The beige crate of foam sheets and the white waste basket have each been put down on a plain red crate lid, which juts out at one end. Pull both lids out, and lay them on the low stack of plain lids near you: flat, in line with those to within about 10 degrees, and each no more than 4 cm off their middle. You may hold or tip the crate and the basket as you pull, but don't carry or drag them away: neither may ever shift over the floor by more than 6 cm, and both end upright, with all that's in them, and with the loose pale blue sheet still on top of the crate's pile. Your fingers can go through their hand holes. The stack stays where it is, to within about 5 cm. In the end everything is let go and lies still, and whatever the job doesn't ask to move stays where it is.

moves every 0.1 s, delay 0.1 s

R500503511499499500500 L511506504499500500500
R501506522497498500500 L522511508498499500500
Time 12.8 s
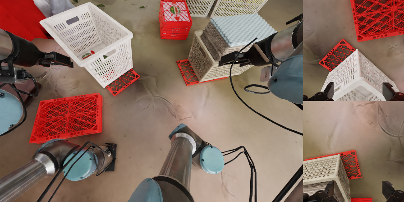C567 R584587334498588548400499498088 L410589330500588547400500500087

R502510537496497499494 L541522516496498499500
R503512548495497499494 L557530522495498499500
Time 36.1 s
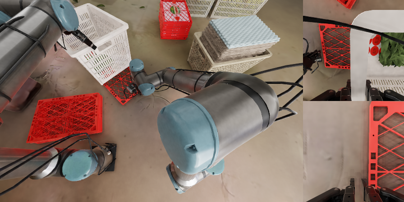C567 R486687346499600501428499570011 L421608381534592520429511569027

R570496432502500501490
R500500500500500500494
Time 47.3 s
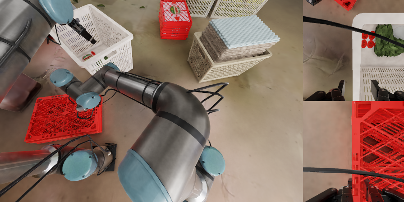C567 R410669314496600500402496483023 L427593375526593527429500570052

R498506500505499501516
R500505499504500500516
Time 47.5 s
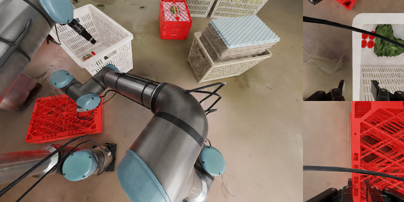C567 R409670315496600503402496482023 L427593375526593527429500570052

R500503499502500500515
hold
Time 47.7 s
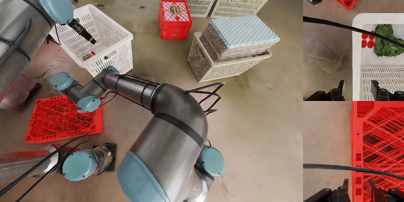C567 R409671315496600504402496482039 L427593375526593527429500570052

hold
hold
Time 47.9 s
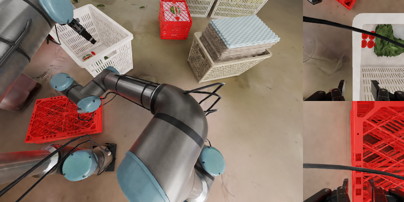C567 R409671315496600504402497482039 L427593375526593527429500570052

hold
hold
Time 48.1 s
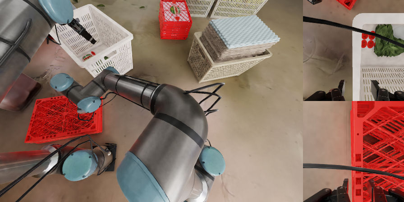C567 R409671314496600504402497482039 L427593375526593527429500570052

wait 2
R499491500
R498483499
R508471502
R518462504
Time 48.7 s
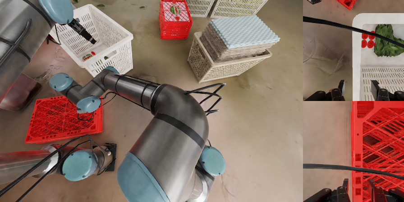C567 R409669314496600504402497482039 L427593375526593527429500570052

R536463507
R550467511
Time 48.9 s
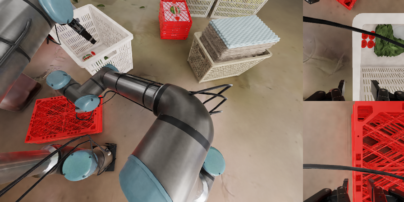C567 R412664314496600504402497482039 L427593375526593527429500570052

R551476510
R548482510
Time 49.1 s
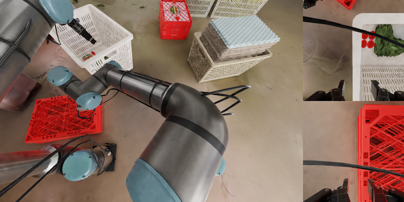C567 R419659316496600504402497482039 L427593375526593527429500570052

R535489507
R522493505
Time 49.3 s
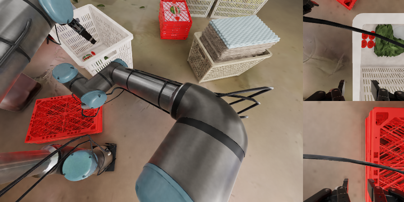C567 R424658317496600504402497482039 L427593375526593527429500570052

R512496504
R506498503
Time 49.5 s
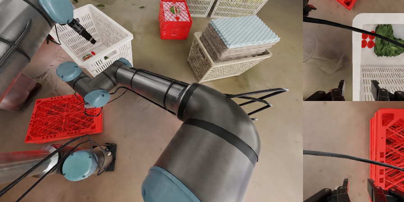C567 R426657317496600504402497482039 L427593375526593527429500570052

R503499502
R502500502
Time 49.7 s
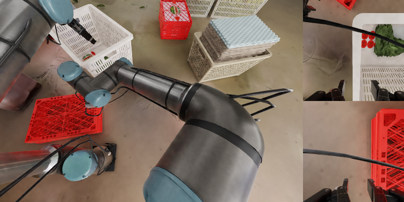C567 R426657317496600504402497482039 L427593375526593527429500570052

hold
hold
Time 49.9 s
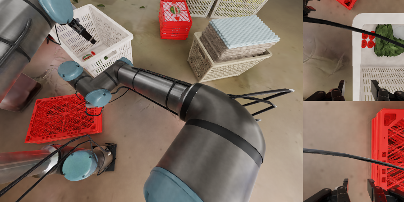C567 R427657317496600504402497482039 L427593375526593527429500570052

hold
hold
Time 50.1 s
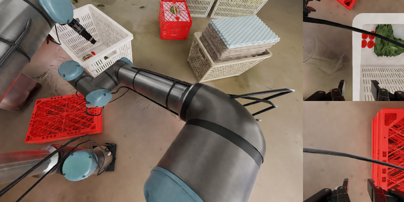C567 R427657318496600504402497482039 L427593375526593527429500570052

hold
hold
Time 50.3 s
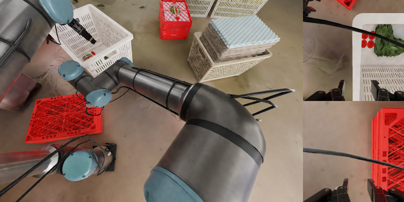C567 R427657318496600504402497482039 L427593375526593527429500570052

hold
hold
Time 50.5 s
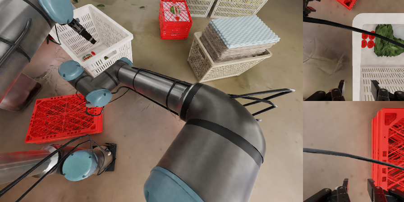C567 R427657318496600504402497482039 L427593375526593527429500570052

hold
hold
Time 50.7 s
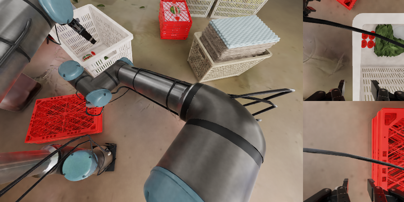C567 R427657318496600504402497482039 L427593375526593527429500570052

hold
hold
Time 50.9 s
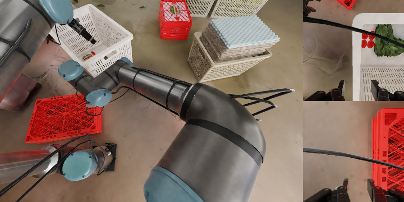C567 R427657318496600504402497482039 L427593375526593527429500570052

hold
hold
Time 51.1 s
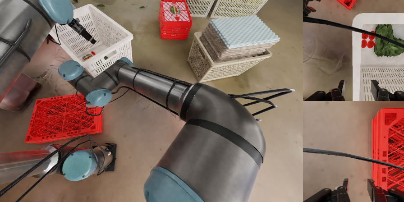C567 R427657318496600504402497482039 L427593375526593527429500570052

done
